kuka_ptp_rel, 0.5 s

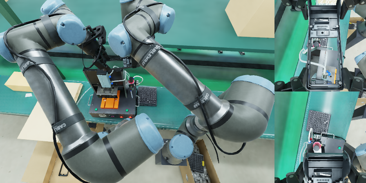R joints -37 -84 -75 -109 90 133, 362 48 460, 0 0 -100, -98 -17 0, 78. L joints -54 -68 -87 -125 69 118, 341 175 462, 7 -41 -91, -99 -16 0, 70. Camera -126 1 953, 53 4 -85, 4 -100 -2

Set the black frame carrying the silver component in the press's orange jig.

R: PTP_REL {A1 -4.72, A2 2.44, A3 -2.26, A4 -0.22, A5 0.13, A6 -5.16}
R: GRIP(87.6)
L: PTP_REL {A1 8.94, A2 -1.07, A3 1.87, A4 -3.93, A5 1.58, A6 8.82}
L: GRIP(39.9)
